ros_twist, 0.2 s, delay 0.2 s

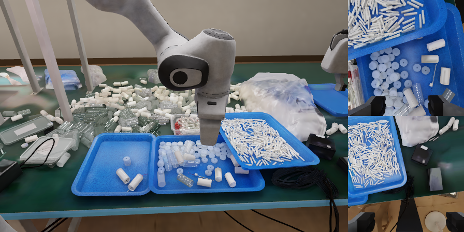R 324 -391 302, -3 0 -100, 0 -100 0, 78. L 344 -43 137, 11 0 -99, -99 6 -11, 47. Camera -168 14 498, 85 7 -52, 8 -100 0

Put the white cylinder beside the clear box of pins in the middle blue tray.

right_twist: {linear: {x: 0.000, y: 0.000, z: 0.000}, angular: {x: 0.00, y: 0.00, z: 0.00}}
right_gripper: {position: 0.078}
left_twist: {linear: {x: 0.044, y: 0.040, z: 0.016}, angular: {x: 0.00, y: 0.00, z: 0.00}}
left_gripper: {position: 0.047}
